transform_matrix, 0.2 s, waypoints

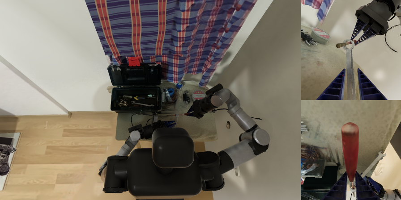R 351 -209 145, 0 40 -92, -100 0 0, 17. L 305 -111 108, 34 -94 6, -75 -23 63, 27. Camera -28 55 1185, 43 -1 -90, -3 -100 -1
right matrix: -0.003 -1.000 0.001 0.351 -0.918 0.003 0.398 -0.209 -0.398 0.001 -0.918 0.145; gripper: 0.017
left matrix: 0.575 -0.746 0.337 0.305 0.257 -0.227 -0.939 -0.111 0.777 0.626 0.061 0.108; gripper: 0.027

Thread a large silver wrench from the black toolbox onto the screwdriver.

right matrix: -0.004 -1.000 0.001 0.351 -0.918 0.004 0.397 -0.209 -0.397 0.001 -0.918 0.145; gripper: 0.000
left matrix: 0.576 -0.744 0.338 0.305 0.257 -0.227 -0.939 -0.108 0.776 0.628 0.060 0.108
